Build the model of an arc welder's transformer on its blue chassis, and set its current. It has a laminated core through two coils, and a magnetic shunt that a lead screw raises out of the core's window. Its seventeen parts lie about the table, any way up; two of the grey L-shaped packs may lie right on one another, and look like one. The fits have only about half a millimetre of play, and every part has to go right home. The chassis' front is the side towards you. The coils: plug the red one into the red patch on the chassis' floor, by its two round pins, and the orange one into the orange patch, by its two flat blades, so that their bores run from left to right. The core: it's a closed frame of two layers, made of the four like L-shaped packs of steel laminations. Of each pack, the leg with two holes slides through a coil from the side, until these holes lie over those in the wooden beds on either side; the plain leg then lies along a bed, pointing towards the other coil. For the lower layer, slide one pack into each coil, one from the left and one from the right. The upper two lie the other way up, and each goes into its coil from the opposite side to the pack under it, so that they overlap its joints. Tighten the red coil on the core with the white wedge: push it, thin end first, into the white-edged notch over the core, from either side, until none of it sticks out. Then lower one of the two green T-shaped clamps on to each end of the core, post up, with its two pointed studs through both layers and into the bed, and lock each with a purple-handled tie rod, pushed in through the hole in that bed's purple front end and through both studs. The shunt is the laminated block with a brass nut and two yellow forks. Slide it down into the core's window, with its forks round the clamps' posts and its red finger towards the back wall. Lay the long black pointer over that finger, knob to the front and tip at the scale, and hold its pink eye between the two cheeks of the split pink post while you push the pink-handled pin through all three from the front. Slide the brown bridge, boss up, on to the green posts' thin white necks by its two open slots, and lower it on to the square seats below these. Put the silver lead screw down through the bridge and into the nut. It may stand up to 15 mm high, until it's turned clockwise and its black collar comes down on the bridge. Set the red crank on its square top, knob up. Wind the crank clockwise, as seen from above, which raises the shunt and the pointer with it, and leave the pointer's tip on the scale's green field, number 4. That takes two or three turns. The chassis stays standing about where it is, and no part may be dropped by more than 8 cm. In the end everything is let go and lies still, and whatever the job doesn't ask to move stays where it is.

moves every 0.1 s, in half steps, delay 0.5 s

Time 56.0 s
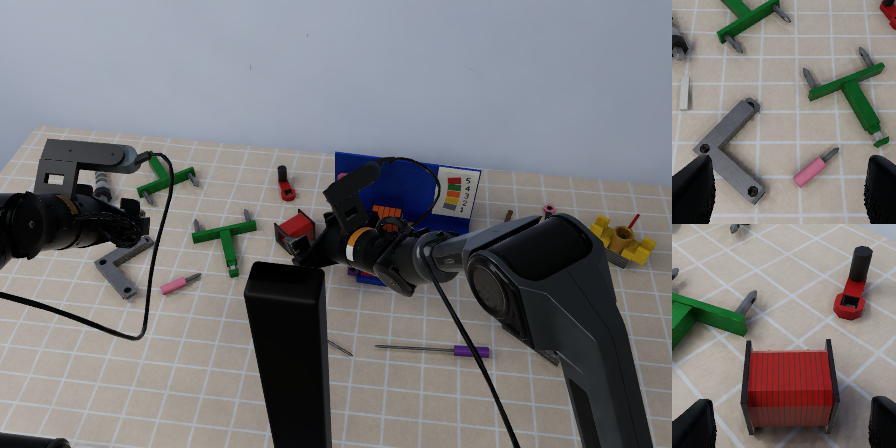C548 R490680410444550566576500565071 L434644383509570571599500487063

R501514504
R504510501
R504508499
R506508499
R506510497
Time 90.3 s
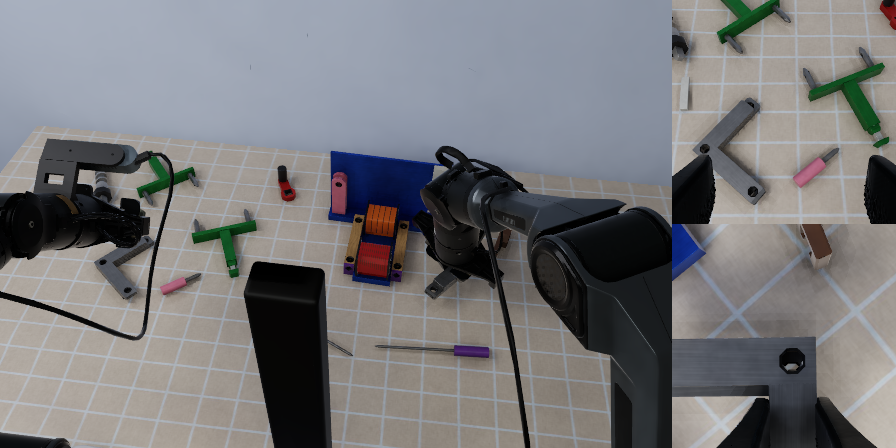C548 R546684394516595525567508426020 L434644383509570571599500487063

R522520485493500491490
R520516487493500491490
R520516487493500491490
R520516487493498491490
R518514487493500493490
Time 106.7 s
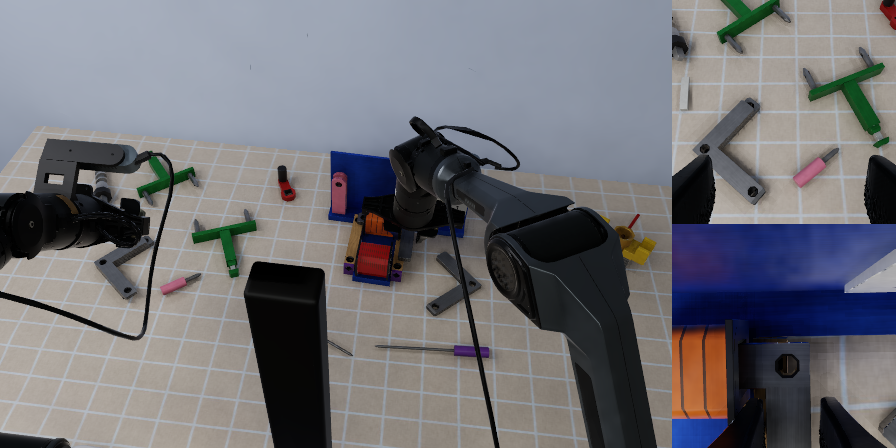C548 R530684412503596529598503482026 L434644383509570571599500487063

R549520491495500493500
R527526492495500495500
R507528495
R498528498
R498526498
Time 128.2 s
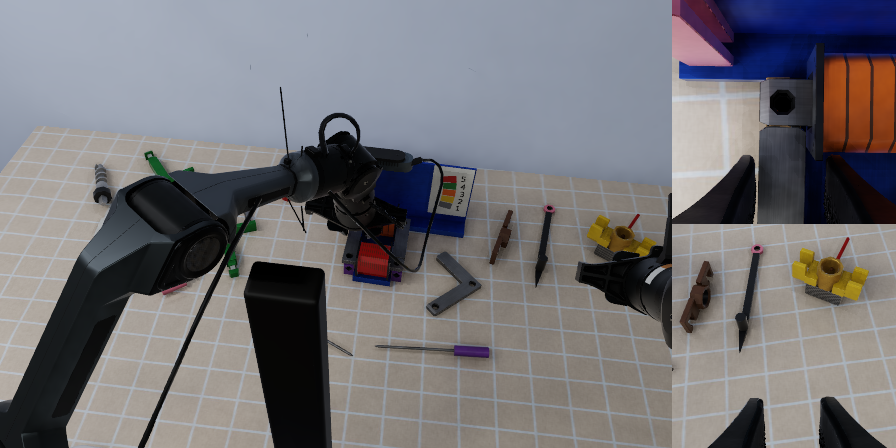C548 R585642361516569570597500477026 L511684414507592538598499483027

L421502472495498507500
L412518469493498509500
L430528478493498509500
L454532489495498507500
L473532494497498507500
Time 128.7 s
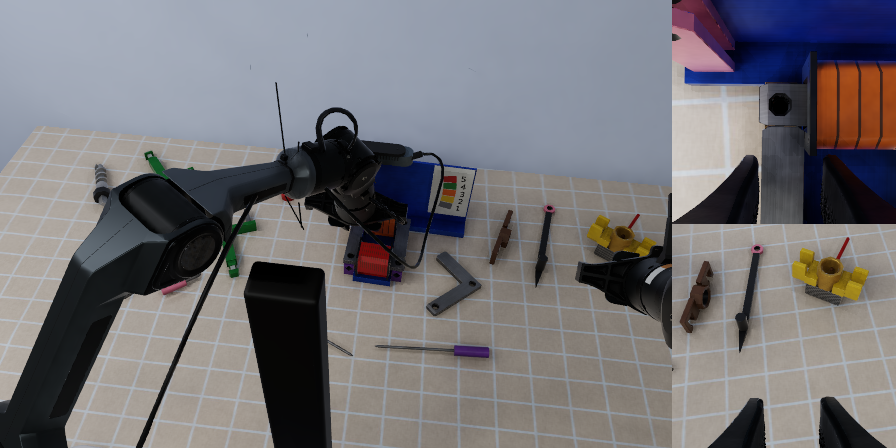C548 R585642361516569570597500477026 L510681414509592539598498482026

L479532495495498509500
L475528496495496509500
L473528494494496511500
L473522494493498509500
L471522494494498511500
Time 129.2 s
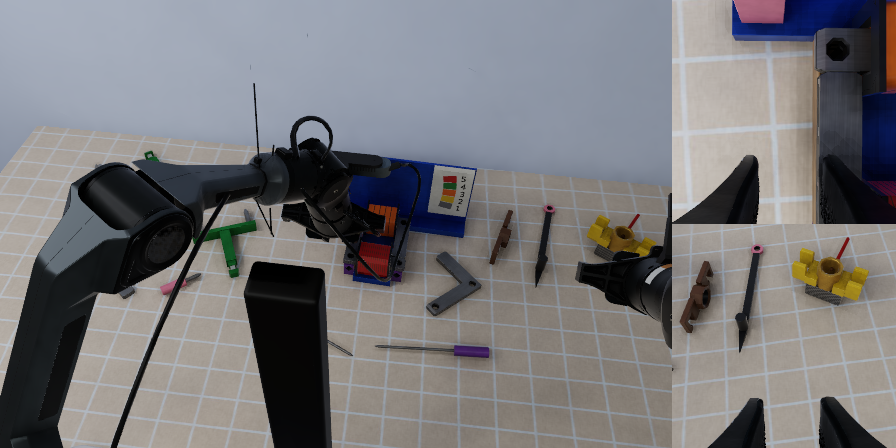C548 R585642361516569570597500477026 L503683409510592539598497482026

L471520494494498511500
L471520492494498511500
L473518494493498509500
L474518492493498509500
L478516491493498507500
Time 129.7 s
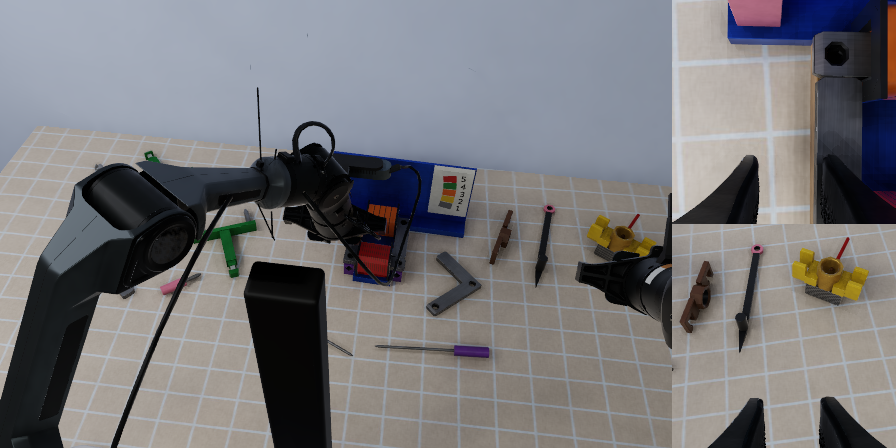C548 R585642361516569570597500477026 L504684410511591540598496482026

L481516493493498507500
L481514493495498507500
L483514493495498505500
L487514494495500505500
L489514494495500505500
L497510494496500503500
L505506495
L507510493
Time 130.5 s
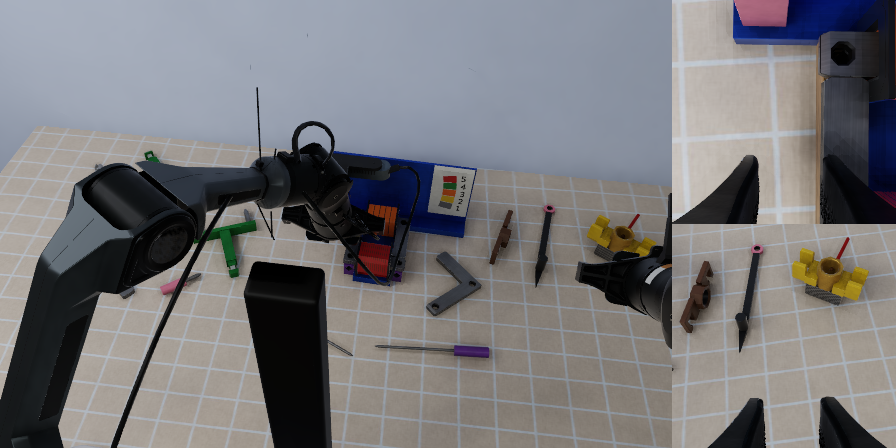C548 R585642361516569570597500477026 L503684410510591540598497482026

L511514490496498503500
L511512490
L509512493
L509512493
L509512495
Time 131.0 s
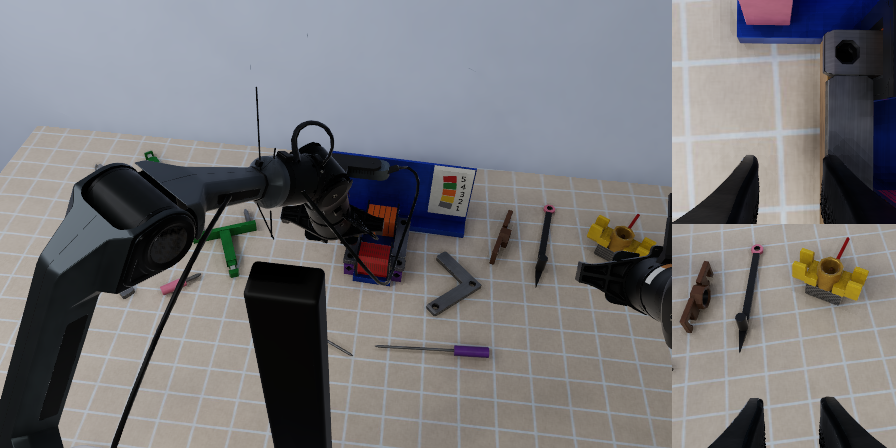C548 R585642361516569570597500477026 L502684410509592539598498482026

L516500498
L525484504505502493500
L523480507505502493500
L520482509505502493500
L517484507505502493500
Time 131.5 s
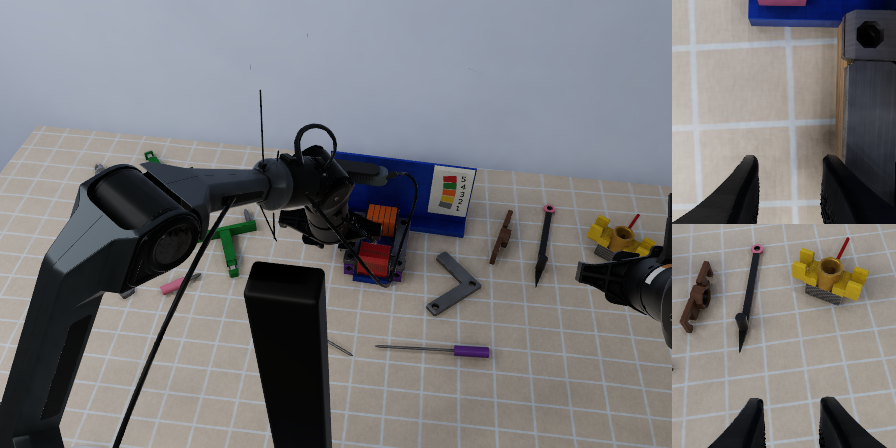C548 R585642361516569570597500477026 L500687408504593536599502483026

L515488506503502495500
L513488504503502495500
L513490504
L510494500
L510494500
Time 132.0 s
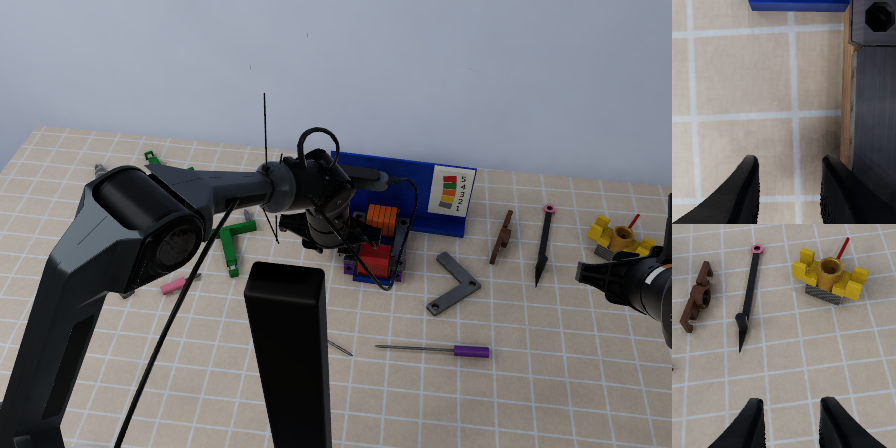C548 R585642361516569570597500477026 L500688408503593535599503483025

L508494501
L508494501
L508496501
L506498499
L506498499
R484500527485484496515 L494480501
R468498555471468494515 L480462503500500500500
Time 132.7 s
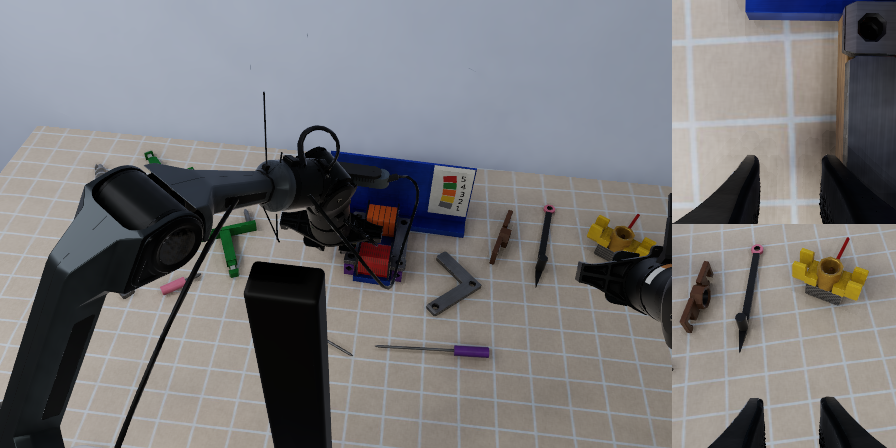C548 R585642361516569570597500477026 L501687408504593536599502483025

R436516587458446490507 L466436503
R410542603448430490500 L450420506499498504500
R396572601450424491500 L410408504499496504500
R391586593455422495500 L377404503499494504500
R392602577461428498500 L351410492501494504500
R395612567467434499500 L339422482501494506500
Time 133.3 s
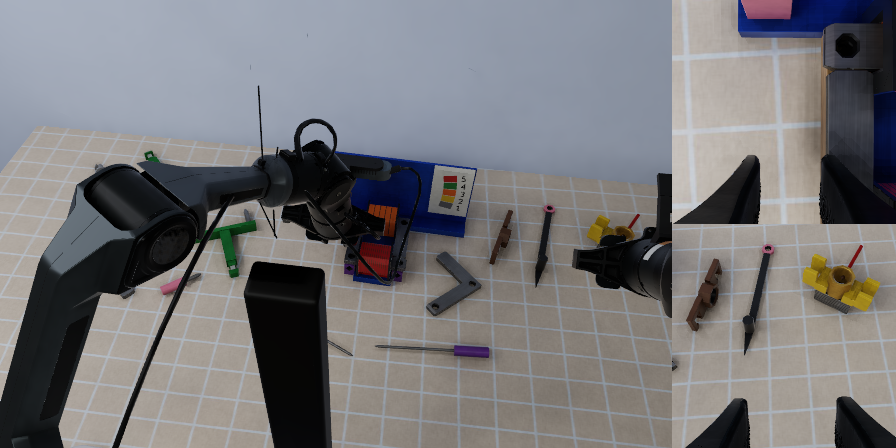C548 R583641367511574566599496488040 L503682409508592539598499482025

R416612547476452500500 L335436466503494506500
R434610534484466500500 L336442460505494503500
R457590523490482502500 L338454446510494502500
R471570525498492502500 L341462437513494504500
R483538519 L343478423517494506500
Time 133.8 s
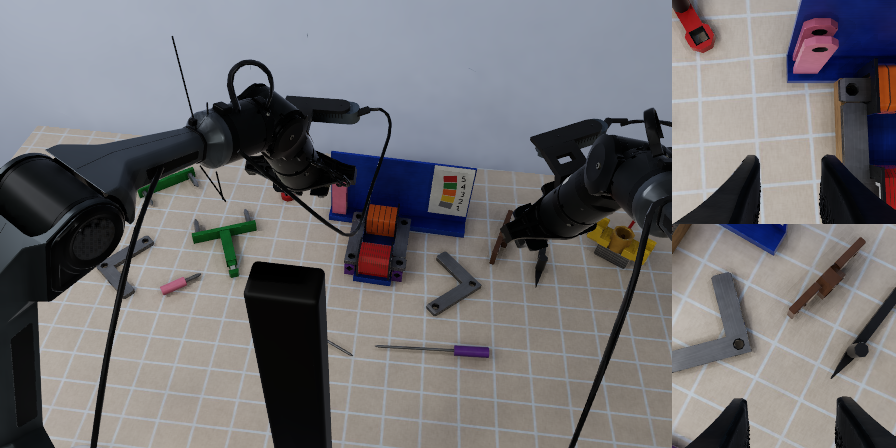C548 R564656388488591540592495540040 L491657411515588546598493480025

R490516514 L345490414519492507500
R493506507 L363512412518490509500
R492504503 L380526413518488509500
R492504503 L406540427511488508500
R492504503 L428548442505490509500
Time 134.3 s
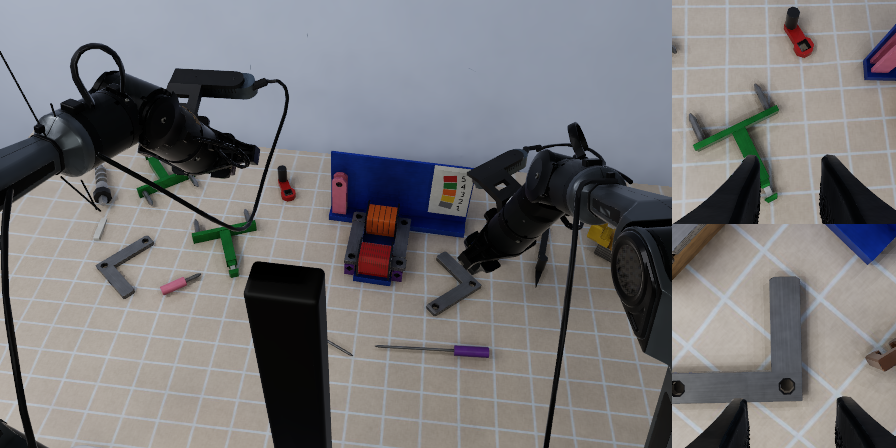C548 R553676393482594527582500557040 L462640402517580557598493481025

R494502503 L454544464497494507500
L470536478493494505500
L479530485490496503500
L482530487488494504500
L482532487486496504500
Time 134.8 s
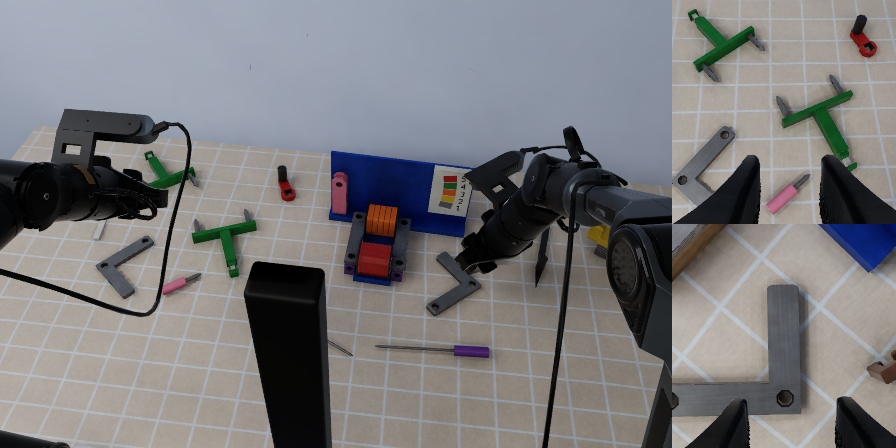C548 R553677394481594528582499557040 L440637387513567573599498484025

L482532487486496504500
L486528486488496504500
L490522489490498503500
L495516493492500503500
L497508496
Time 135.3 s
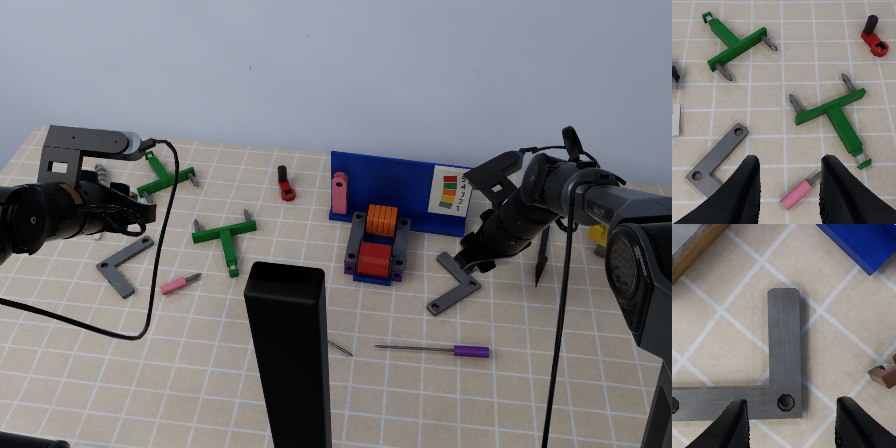C548 R553677394481594528582500557040 L437639385512565575599499485025

L500506500
L500504500
hold
hold
R495518507500500500489
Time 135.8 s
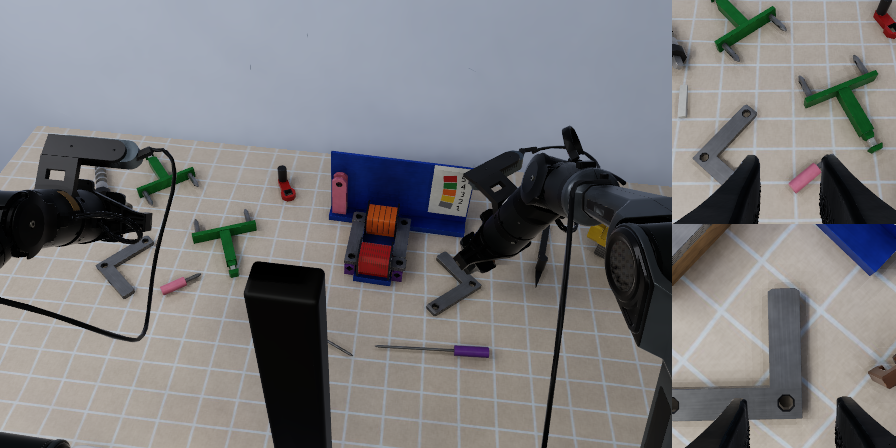C548 R553677395481594528582500557040 L435642383509569572599500487025

R490534514500500500489
R485546519500500500495
R485548519
R488540516
R492532513
R494526513
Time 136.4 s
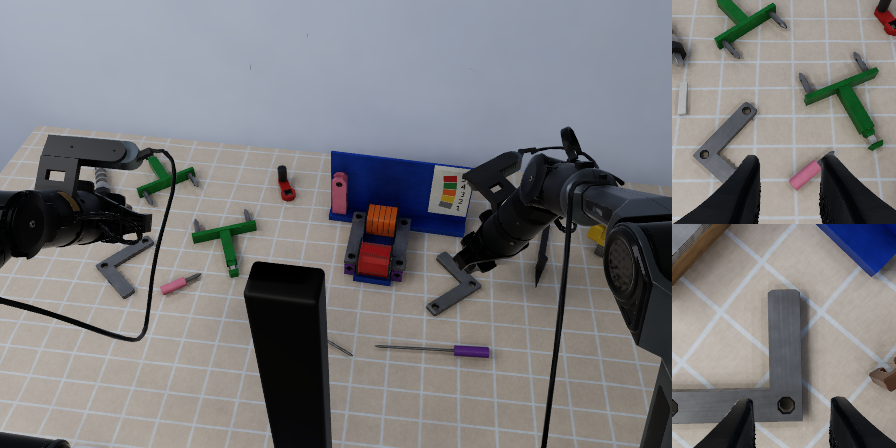C548 R552679395481594528582500557032 L435642383509569572599500487025

R494526513
R497516509
R499508504
hold
hold
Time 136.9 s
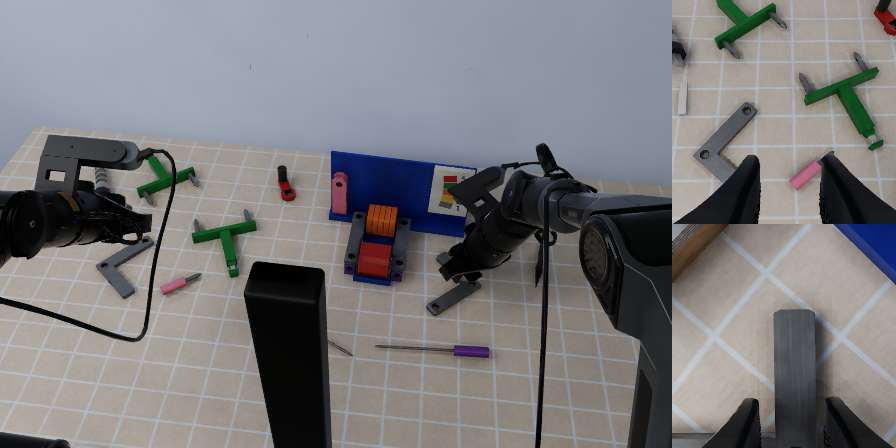C548 R549688398481594527582500558030 L435642383509569572599501487025

hold
R500500500500500500479
R500500500500498500479
R500500500500500500490
R500500500500500500490
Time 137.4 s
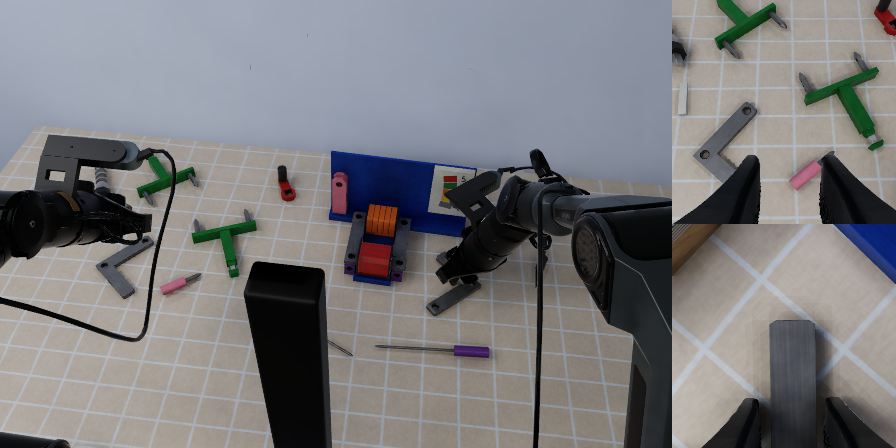C548 R549691399481594527582500557030 L435642383509569572599501487025

R500500500500500500490
hold
hold
hold
hold
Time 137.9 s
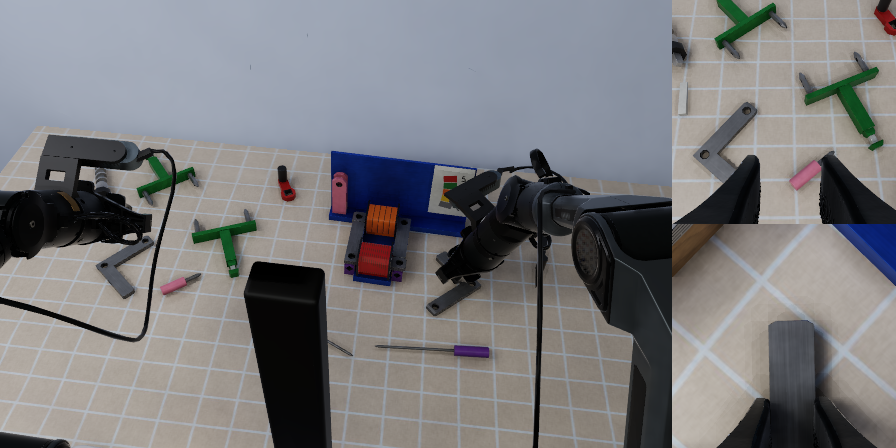C548 R548691399481594527582500558020 L435642383509569572599501487025

R500474500
R500450500
R498418500496512501490
R494390501496526503490
R496394501494550501490
R500410498494566499490
R504438499496580499490
R509456503500586498490
R507482509508580501490
R506498513512572500490
